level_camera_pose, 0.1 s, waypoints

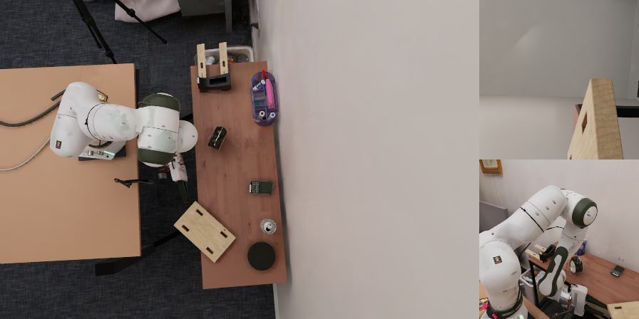R -224 1443 27, 27 1 -96, 0 100 1, 55. Camera 1456, 1 99 14, 100 -1 0
R444861257527501404500600501055

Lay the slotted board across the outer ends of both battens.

R444861257526501404500600501056
